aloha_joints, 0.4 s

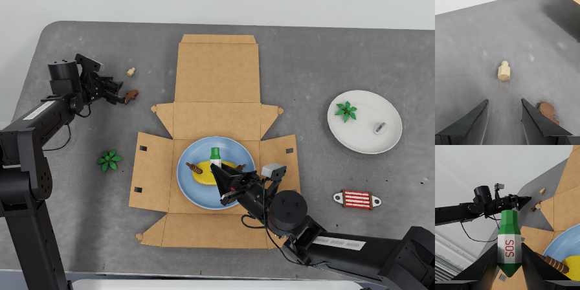R joints 46 89 23 63 -1 47, 290 -5 157, 69 72 -6, 46 -50 -74, 22. L joints 6 132 92 1 27 21, 600 281 40, 72 -38 -58, -48 -88 0, 31. Camera -1 -2 848, 45 0 -89, 0 -100 0
[0.102, 2.301, 1.606, 0.012, 0.465, 0.375, 0.35, 0.808, 1.553, 0.408, 1.098, -0.011, 0.812, 0.25]

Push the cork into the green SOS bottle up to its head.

[0.095, 2.336, 1.651, 0.003, 0.469, 0.377, 0.36, 0.808, 1.553, 0.408, 1.098, -0.011, 0.812, 0.00]
